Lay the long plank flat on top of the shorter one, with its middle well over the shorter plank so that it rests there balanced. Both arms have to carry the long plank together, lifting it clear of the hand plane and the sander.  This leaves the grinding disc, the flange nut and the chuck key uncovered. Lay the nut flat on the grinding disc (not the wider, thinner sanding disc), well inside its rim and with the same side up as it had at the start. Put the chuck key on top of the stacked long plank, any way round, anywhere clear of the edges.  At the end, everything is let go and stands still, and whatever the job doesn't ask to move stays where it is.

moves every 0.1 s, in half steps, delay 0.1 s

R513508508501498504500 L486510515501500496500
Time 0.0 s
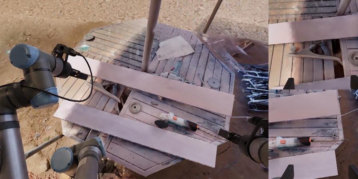C560 R601653285519589541591500458087 L431648362517588545592502461087

R526516515503496508500 L473518528502500493500
R547532529507494515493 L448536553502500487500
R558542536508492518493 L438546567501502483500
R576554546510490524486 L419558586501502477493
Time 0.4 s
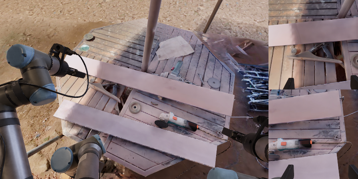C560 R607656289513589544591506460084 L425652368522586546592497461087

R581556549511486526493 L412562592503502476493
R589556553513486525487 L407566596504500473490
R587554553513488525494 L407566596502500474500
R589556553513488525488 L407566596502502474494
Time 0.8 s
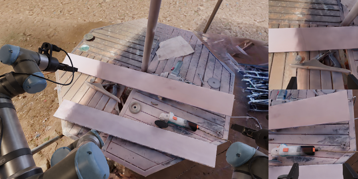C560 R622667297496586550592523468071 L410663385536581547590483460079

R587554553513488527493 L407564596503502476500
R589556553513486527488 L407564596504502475493
R587554553513488527493 L407564596504500473500
R589556553513488525491 L406564597504500473493
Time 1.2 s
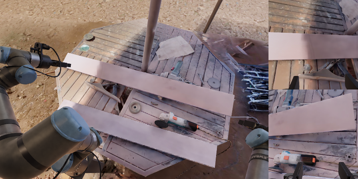C560 R638677307477580556589541478058 L393675402549574547586470459072

R587556553513488525500 L406564597502500474500
R589556553513488525500 L406564598503502476500
R588556551513488527500 L408564598503502476500
R588556551513488527500 L407564596504502475500
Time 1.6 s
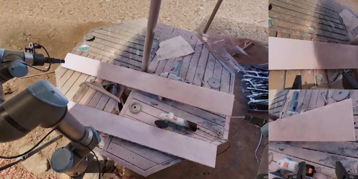C560 R653687316461570559582556488052 L376687420560564548580457458067

R587556553513486527500 L407564596504500473500
R580562556513486525500 L406564597504502473500
R573570556513488525500 L407564596502502474500
R550584557513488525500 L405564595502502474500
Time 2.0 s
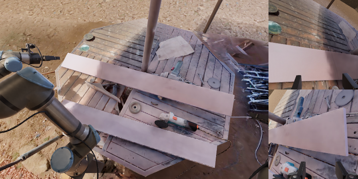C560 R669698326445558560572569499052 L360698437570552549571445456067

R536592558513488527500 L407566594502500474500
R507592554508492518500 L407568596504500473500
R493586549503496509500 L410570597504500475500
R478568537 L427580598503502476500
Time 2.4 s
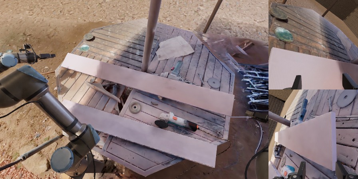C560 R674714336434546560562578508052 L343710455578539549561435455067

R479558526 L442592597503502476500
R485532513 L481600584501502485500
R494516506 L509602571500500494500
L532584546
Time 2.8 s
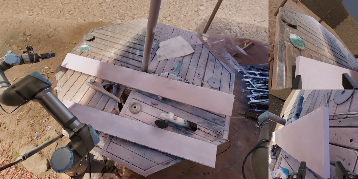C560 R671723340434546559561579508052 L334726471582528549553429453067

L532568534
L522536516
L511518507
hold
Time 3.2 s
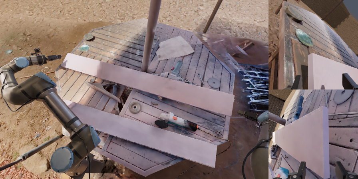C560 R671723340434545560561579508052 L339736477582529549553429454067

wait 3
R489508512 L521510508
R479518526 L541518516
R466528537 L557522525
R461532536 L552512531
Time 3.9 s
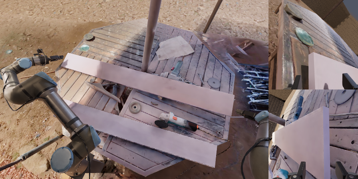C560 R669725343434545560561579508052 L344739478582529549552428454067

R464528531 L545510527
R468522525 L537508524
R478516518 L528508514
R483512512 L521504512
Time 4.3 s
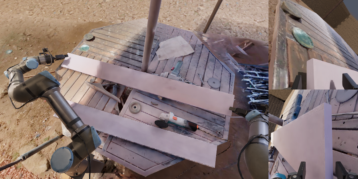C560 R663729348434545560561579508052 L351741483582529549553429454067

R492506507 L512504504
R494504502 L506500504
hold
hold
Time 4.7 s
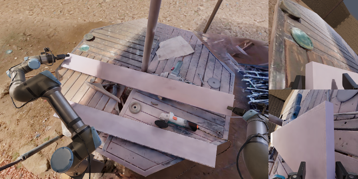C560 R661730350434545560561579508052 L353742484582529549553428454067

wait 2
R500500500500500500460 L500500500500500500460
R500498500500500500460 L500498500500500500460
R500498500500500500460 L500500500500500500460
R500498500500500500463 L500500500500500500460
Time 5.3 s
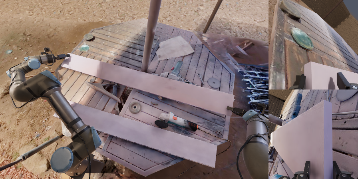C560 R661730349434545560561579508036 L353742484582529549553429454050

R499498503500500500464 L503498501500500500460
R499498503500500500464 L503496501500500500460
R499498503500500500464 L503496501502500499460
L502496499
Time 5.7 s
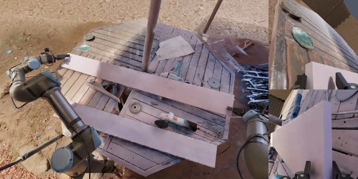C560 R661731349434545560561579508036 L353742484582529549553428454048

L502496499
L502498499
R498496501 L502496499
R499496503 L502496499
R498488501 L502488499
R498478501 L502478499
R498458501 L502458499
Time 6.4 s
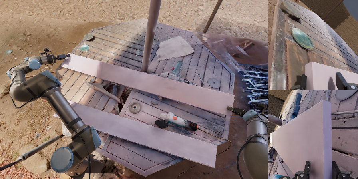C560 R661731349434545559561579507036 L353742484582528549552428454048

R500440500 L502440499
R499420492 L501424489499500503490
R496410482 L499414479
R494414456496500501490 L495422453495500504490
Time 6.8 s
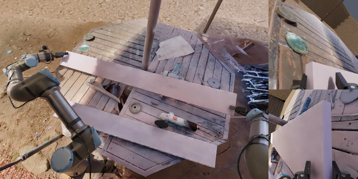C560 R661722348434545559560579507036 L353733483582529549552428454048

R489426434492500503490 L493432435493502504490
R489452415489500504490 L490460413489502506490
R488468411491498503490 L488474405489500506490
R489484409489498504490 L488492399489500506490
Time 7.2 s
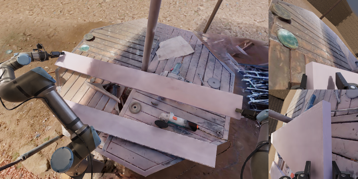C560 R660711336433547557559581503035 L351724471582533547554427458048

R489486409489498504490 L488494399489500506490
R489488409488500502490 L488496399489500506490
R489488409489500504490 L487498397489500506490
R487490410491500503490 L485496398489500506490
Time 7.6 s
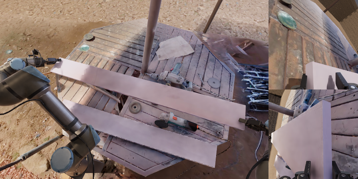C560 R658710319431549553556582497035 L349724452580539544556425464048

R489490411491498503490 L487498397489500506490
R489490411488498502490 L487498397489500506490
R489490411488498502490 L488498399489500506490
R487490410489500504490 L488498399489500504490
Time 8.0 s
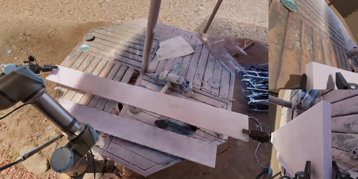C560 R656710302429551549554583491035 L346725433579545542558425470048

R487490410489500504490 L487498397489500504490
R489490411489500504490 L487500397489500504490
R489492411489498504490 L487500397489500506490
R489492411492498503490 L489498396491500505490
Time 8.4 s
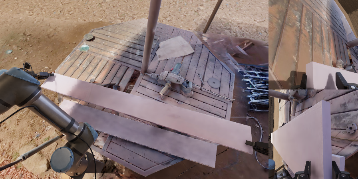C560 R654709286428553545552584485035 L343726415578550538560424476048

R487492410 L487496397
R487502410 L487490397
R489510411501498502490 L487488397501500502490
R490536419 L490498404
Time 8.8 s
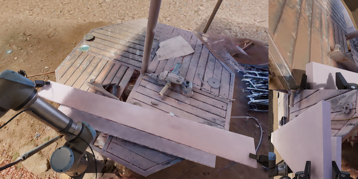C560 R653710270427553543551584483035 L341726397577552537562425478048

R493554427501498504490 L490512413501498504490
R492582450 L493534439
R497592472501498504490 L497548459501498504490
R497594492 L499554484
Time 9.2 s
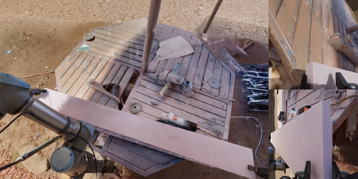C560 R652721258426552543550585484035 L338729383575554538564426478048

R500590500501498504490 L501554489501500502490
R499576503 L501546496
R499568504 L502542493501500502490
R499550503 L503536495
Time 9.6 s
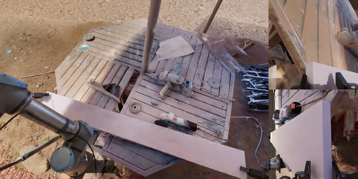C560 R652737258425550542549586485035 L338739381574555539565427478048

R499540503 L503534497
R496526501 L504526499
R496520501 L504518499
R498508501 L504508499
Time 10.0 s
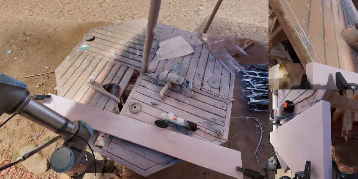C560 R652744258425550542549586485035 L338745381574555539566428478048

L506504498
R500500500 L500500500
hold
R502500499 L500498500
R504498499
hold
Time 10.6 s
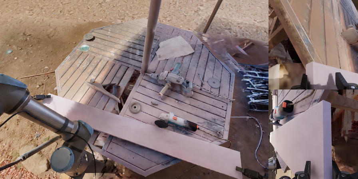C560 R652745258425550542549586485035 L337745381574555539565428478047

hold
hold
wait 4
R502500499499500498524 L498498501501500502524
R502498499499500498524 L498498501501500502524
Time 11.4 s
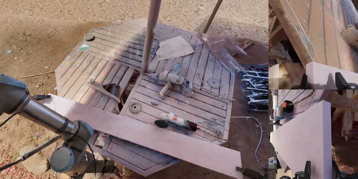C560 R652744258424550542548586485035 L338745381574555539565427478047

R500498500500500500524 L498498501501500502524
R497498499500500500519 L499498498500500500519
R514490491500500500507 L489492493500500500506
R530482484 L477484487
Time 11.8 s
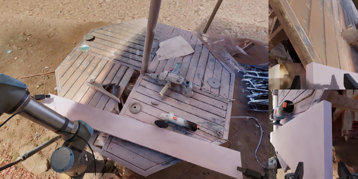C560 R652744258425550542549586485059 L337744381574555539566428478071

R551458470495500491500 L459464478
R560444463490500482500 L449452473
R539428502481500468500 L448428471
R509424547478498459500 L453416473
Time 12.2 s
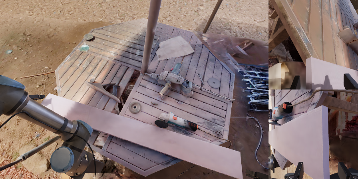C560 R661737253429557540555581481059 L330738377574555539566428478071

R476450599475498456500 L465400478
R469478616475498456500 L473398482
R465500630475500458500 L480404485
R467500629477500457500 L481412487
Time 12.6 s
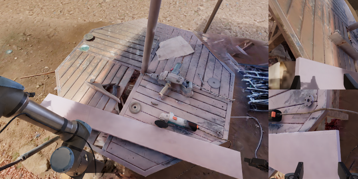C560 R658729270447580529575560471059 L324720373574555539566428478071

R467502629477500457500 L484430490
R466502627475498456500 L487442492
R466510627475498456500 L494470494
R466518627475500456500 L497488497
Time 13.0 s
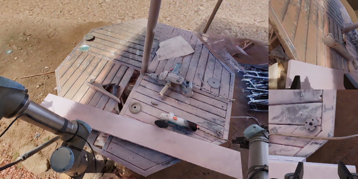C560 R653729293472595516588532464059 L321708372574555539566428478071

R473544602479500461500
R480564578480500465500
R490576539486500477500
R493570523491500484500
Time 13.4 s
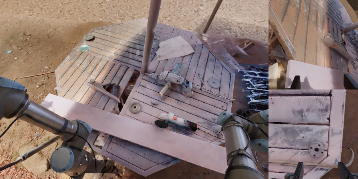C560 R648736311496600503592505462059 L321707372574555539566428477071

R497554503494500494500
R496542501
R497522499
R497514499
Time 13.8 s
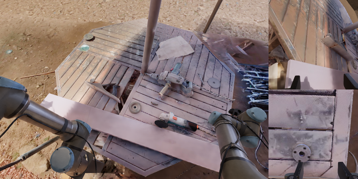C560 R648745313501600500593499462059 L321707372574555539566428478071

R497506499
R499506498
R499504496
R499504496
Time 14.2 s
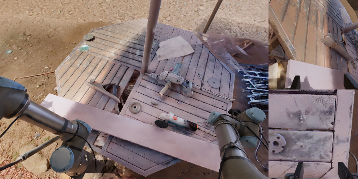C560 R648746313501600500593499462059 L321707372574555539566428478071

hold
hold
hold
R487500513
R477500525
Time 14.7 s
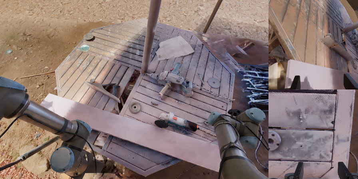C560 R648746313501600499593499462059 L321707372574555539566428478071

R456500546
R445500558
R436500568
R436498568
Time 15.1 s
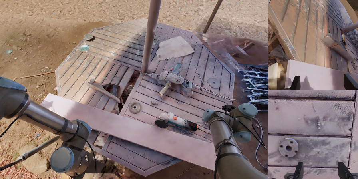C560 R640746320501600499593499462059 L321707372574555539566428478071

R445498558
R454498547
R475500525
R489498512
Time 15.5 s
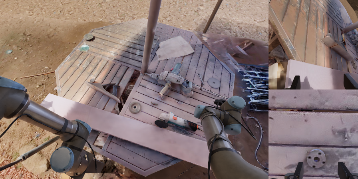C560 R631746330501600499593499462059 L321707372574555539566428478071

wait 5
R500512500
R502524499
R502530499
R503530497
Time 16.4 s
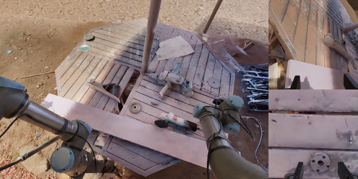C560 R630748331501600499593499462059 L321707372574555539566428478071

R501522497
R499516498
R499506498
R499504498
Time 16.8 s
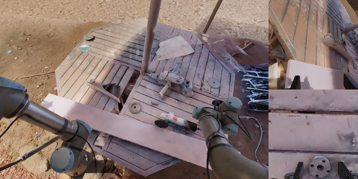C560 R631752331501600499593499462059 L321707372574555539566428478071

R499502498500500500460
R499502498500500500460
R499500498500500500460
R499500498500500500460
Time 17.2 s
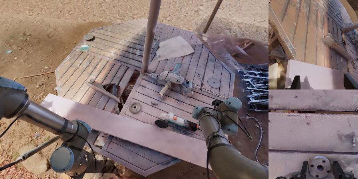C560 R631752331501600499593499462044 L321707372574555539566428478071

R499500498500500500464
R499500498500500500464
R499500498500500500464
hold
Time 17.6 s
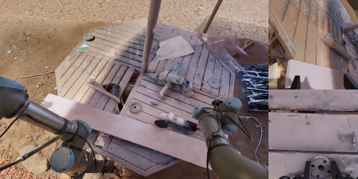C560 R631752331501600500593499462036 L321707372574555539566428478071

R499478498
R499454498
R489414504500504500490
R480390511502510499490
R437394519502516499490
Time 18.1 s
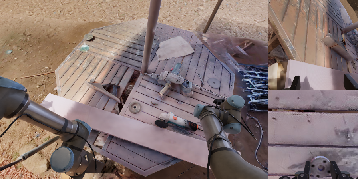C560 R629743330501600499592499461036 L321707372574555539566428478071

R401410526502520499490
R364450534502520499490
R356476535500522500490
R349498535500520500490
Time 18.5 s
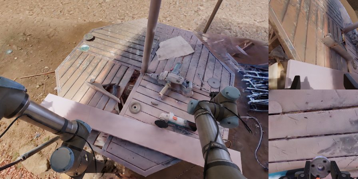C560 R611729335501600500587499450036 L321707372574555539566428478071

R350496537501522502490
R351496534502520499490
R349496535502522499490
R349496535500520500490
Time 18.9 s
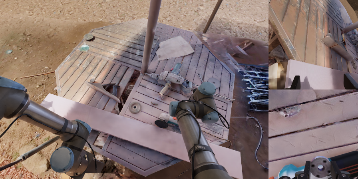C560 R588729341500600499580499440036 L321707372574555539566428478071

R352496536500520500490
R350496537500520500490
R350498537500522500490
R350498537500522500490
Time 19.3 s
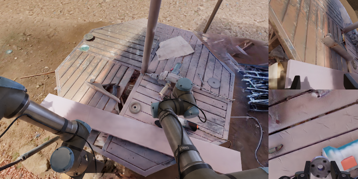C560 R557729348500600499571499429036 L321707372574555539566428478071

R352498536500520500490
R350500537502520499490
R350500537502520499490
R350510537500522500490
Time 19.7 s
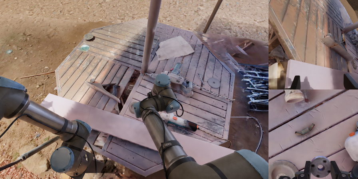C560 R530729354500600499561499421036 L321707372574555539566428478071

R354518536500522500490
R385548529500520500490
R415568522500516500490
R458574512500510500490
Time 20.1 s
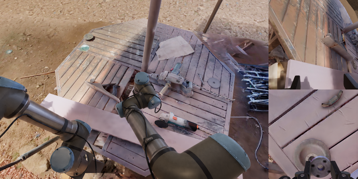C560 R507733359500600499551499414036 L321707372574555539566428478071

R475564506500508500490
R492548503
R496540501
R498526501
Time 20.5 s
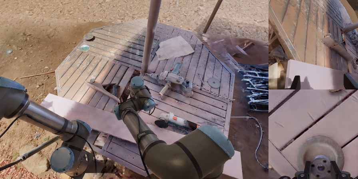C560 R501746361500600499546499411036 L321707372574555539566428478071

R500520500
R500512500
R500506500
hold
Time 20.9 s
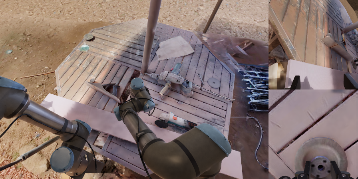C560 R501749361500600499546499411036 L321707372574555539566428478071

hold
hold
R500500500500500500515
R500498500500500500515
R500498500500500500515
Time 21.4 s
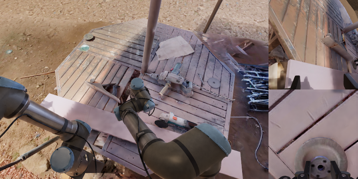C560 R501749361500600499546499411037 L321707372574555539566428478071

R500498500500500500512
R502478499501502497500
R504458501501504497500
R531432511503526491500
